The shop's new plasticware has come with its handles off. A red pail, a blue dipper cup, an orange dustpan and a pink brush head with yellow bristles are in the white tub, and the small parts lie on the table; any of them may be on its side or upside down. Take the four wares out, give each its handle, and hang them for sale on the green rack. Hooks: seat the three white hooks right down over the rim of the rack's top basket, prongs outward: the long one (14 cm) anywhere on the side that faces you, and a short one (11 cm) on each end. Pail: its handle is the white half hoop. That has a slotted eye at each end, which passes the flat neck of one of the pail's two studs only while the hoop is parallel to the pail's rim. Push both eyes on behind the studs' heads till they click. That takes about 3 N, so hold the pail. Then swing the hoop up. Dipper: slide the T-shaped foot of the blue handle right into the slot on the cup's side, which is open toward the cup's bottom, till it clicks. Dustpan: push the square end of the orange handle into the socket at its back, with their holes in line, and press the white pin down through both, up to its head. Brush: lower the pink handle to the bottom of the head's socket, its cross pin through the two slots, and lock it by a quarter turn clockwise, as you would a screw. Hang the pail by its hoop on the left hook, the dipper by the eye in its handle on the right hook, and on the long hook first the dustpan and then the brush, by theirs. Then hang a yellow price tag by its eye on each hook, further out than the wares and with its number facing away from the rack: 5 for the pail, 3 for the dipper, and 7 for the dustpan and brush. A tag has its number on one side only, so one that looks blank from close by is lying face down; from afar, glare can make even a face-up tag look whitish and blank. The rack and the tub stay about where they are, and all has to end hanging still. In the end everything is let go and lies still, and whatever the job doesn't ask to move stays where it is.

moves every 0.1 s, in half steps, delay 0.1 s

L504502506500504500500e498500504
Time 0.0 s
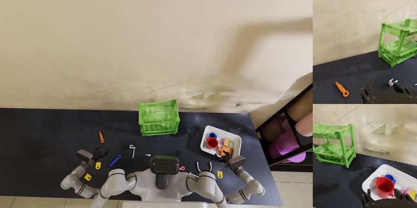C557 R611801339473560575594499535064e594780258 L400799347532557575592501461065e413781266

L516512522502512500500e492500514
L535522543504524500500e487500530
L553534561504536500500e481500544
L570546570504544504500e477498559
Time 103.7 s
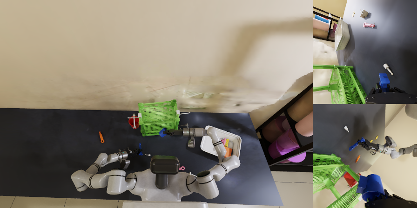C557 R508777369404526511473429434006e606763311 L470835355578550537468584456015e391761285

L654396565442464401490e575588530
L631396559444474405490e577578530
L609400552448480415490e577564526
L589410544454486425490e570550520
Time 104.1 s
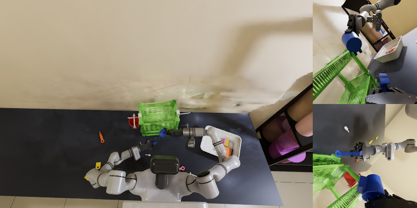C557 R508777369404526511473429434006e606763311 L496817367588513545529561426015e403777290

L565428535463492439490e560538519
L547450525471496455490e548526513
L528468513483498472490e530516507
L512486506496500488490e514506504
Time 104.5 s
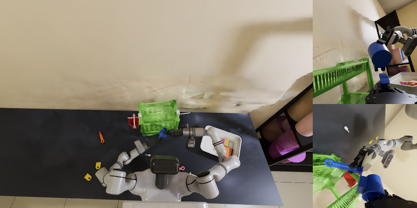C557 R508777369404526511473429434006e606763311 L510802374584487552554518418015e415785294

L504496502
hold
hold
hold
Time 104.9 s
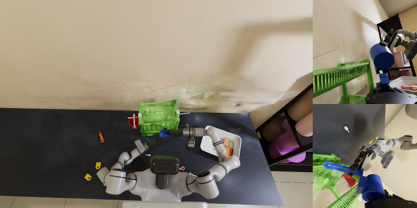C557 R508777369404526511473429434006e606763311 L510801375584485552554515417015e416786294

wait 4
L502498500498498502490
L502496502
L500498500
L500502502
L502500502
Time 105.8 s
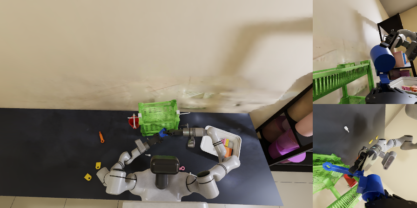C557 R508777369404526511473429434006e606763311 L511800375584486553555515418015e416786294

L504498502
L506496502
L508494502
L508494504
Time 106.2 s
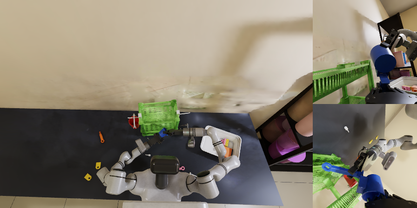C557 R508777369404526511473429434006e606763311 L512800376584486553555515418016e416786294

L508494504
L508494504
L508494504
L508494504
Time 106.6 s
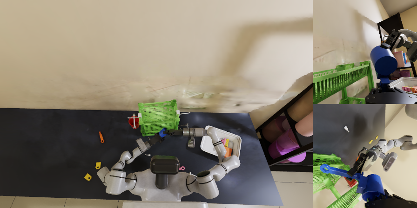C557 R508777369404526511473429434006e606763311 L513799376584486553555515418016e417786295

L506496502
L506496502
L508494504
L510492504
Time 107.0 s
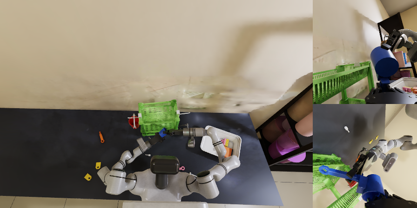C557 R508777369404526511473429434006e606763311 L514798377584486553555515418016e417786295

L508494504
L508494502
L508494502
L508494504
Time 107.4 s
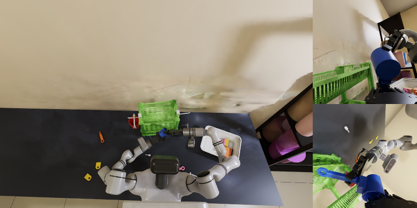C557 R508777369404526511473429434006e606763311 L516797378584486553555515418016e418786296

L508494504
L508494502
L508494504
L508494504
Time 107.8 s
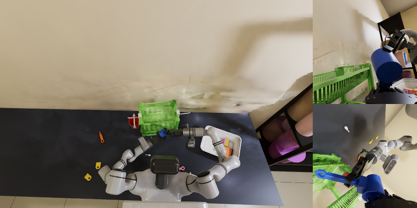C557 R508777369404526512473430434006e606763311 L517796378584486553555515418016e418786297

L510492502
R498500494 L500500500
R498500494 L500500500
R500502496
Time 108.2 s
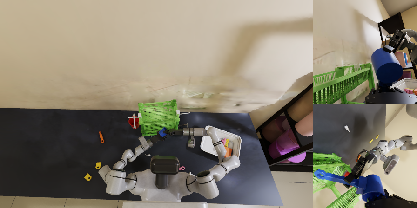C557 R508776370404526512473430434006e606763311 L517796379584486553555515418016e419786297

hold
R500500496
R500500496
R500500496500500500514
R500500496500500500510
R500502498500500500507
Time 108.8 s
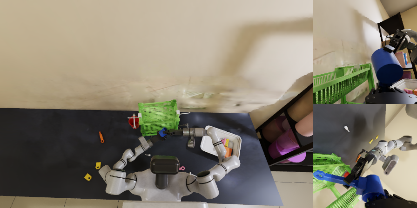C557 R508776369404526512473430434011e606763311 L518796379584486553555515418016e419786297

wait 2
R502502502
R514500502
R526496499
R532494499
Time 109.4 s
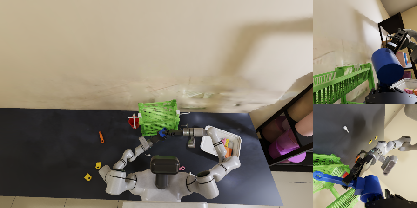C557 R509776369404525511474429434015e607763311 L518796379584486553555515418016e419786297

R532494499
R532494497
R532494497
R532494497
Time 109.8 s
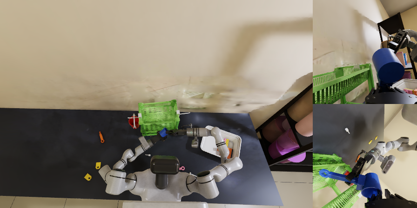C557 R514775368404525511474429434015e609761309 L518796379584486553554515418015e419786298

R528496499
R544466499
R562434495
R544454499
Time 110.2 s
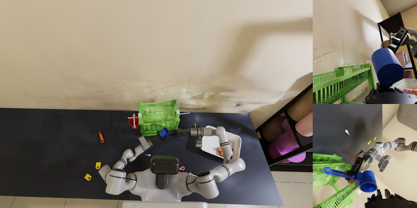C557 R520771367404525511474429434015e611759308 L518796379584486553555515418015e419786298

R516492502
R504504502
R504502502
R504502502
R504502502
R502502502
hold
R502502502
R502502502
R504502502
R502502502
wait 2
R502502500502498498500e500498502
R502502494510494494500e500496502
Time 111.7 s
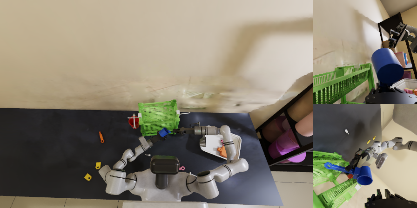C557 R526765367404526511474430434015e613755307 L518796379584486553555515418016e419786298

R502502488522490492500e500496502
R502502482532484487500e500494502
R505506478540480483500e500492506
R507506474548476481500e500492506
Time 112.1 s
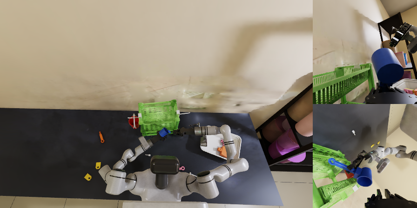C557 R526766365405530509475441423015e613754307 L518796379584486553555515418016e419786298

R511510474554472479500e500492508
R515514474557468475500e500488510
R519516476559466473500e500488512
R524516479561462473500e498488512
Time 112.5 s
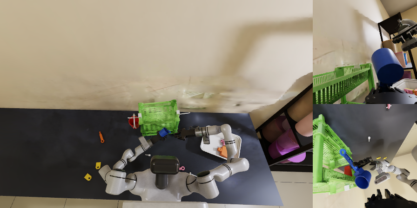C557 R529769359410544503489485402015e614752309 L518796379584486553555515418016e419786298

R530518483559462473500e498486512
R534516489559462473500e500486510
R538516493557462473500e500488510
R538514495553462473500e498488510
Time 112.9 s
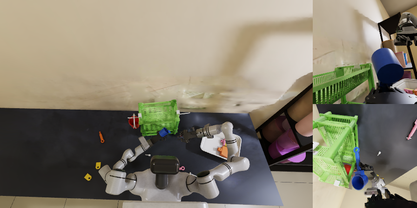C557 R535772356420559502518529406015e613750311 L518796379584486553555515418016e419786298

R538514499547464473500e498488510
R538510503543468473500e498488508
R536508503539470477500e500490506
R534506503534474479500e500492504
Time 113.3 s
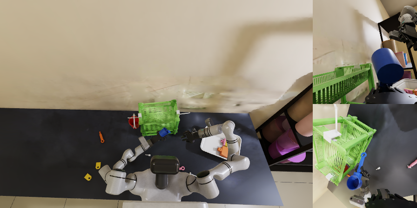C557 R542775356430571505545550426015e613748312 L518796379584486553555515418016e419786298

R528504505526480483500e500492506
R520500506518484488500e498494506
R512500502510492492500e498496504
R506498502e500498502
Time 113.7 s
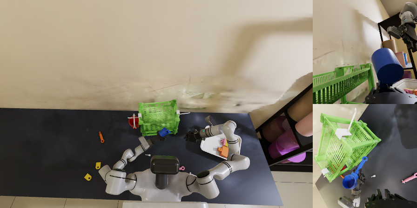C557 R547776356438578509562556445015e613747313 L518796379584486553555515418016e419786298

hold
hold
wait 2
L506494496506502506490e498498504
L524480487528510515490e495492524
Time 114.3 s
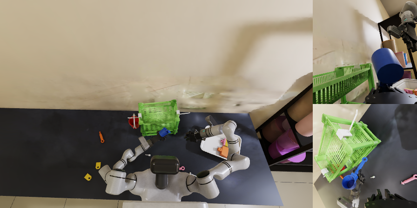C557 R548775357439578510563556446015e613747313 L518796379584486553555515418016e419786298

L547462473557522527490e495482554
L567450454581536536490e498468580
L575448438601544542490e500454598
L570458430615548543490e506440606
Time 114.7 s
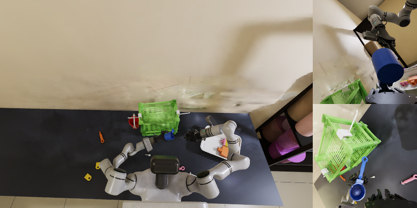C557 R548775357439578510563556446015e613747313 L526790373593486535537553424015e418783307

L562470427623552541490e516428608
L549484435625556539490e526420603
L533496449619556533490e532414591
L517502466609552528490e534416577
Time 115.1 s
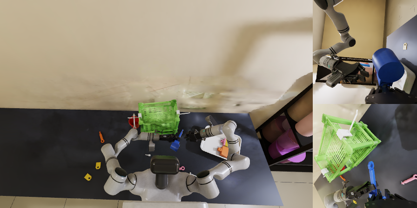C557 R548775357439578510563556446015e613747313 L539784358599508488492600502015e421767329

L508502480591544522490e531424557
L504500494568534516490e525438539
L502500500540520509490e519462524
L500498502516508504490e506484510
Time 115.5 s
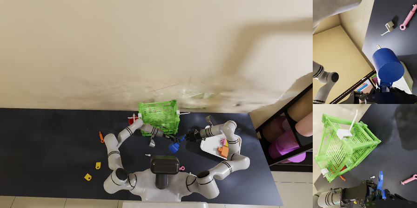C557 R548775357439578510563556446015e613747313 L540785354591532473488581557015e427754340

hold
hold
hold
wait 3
R494508500498500500512
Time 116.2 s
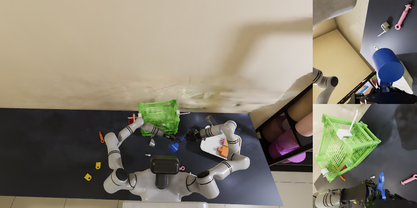C557 R548775357439578510563556446015e613747313 L540785354589535472489577563015e428752341

R488516502496500502512
R484518502494500502509
R486514502
R488508502
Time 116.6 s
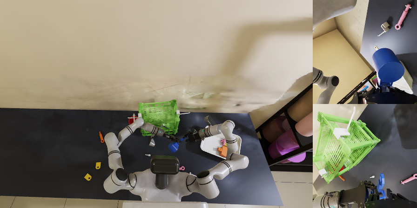C557 R547778357439578508563555445027e612748314 L540785354589535472489577563015e428752341

R488510500
R488512500e502502496
R490512500e502502496
R492510500
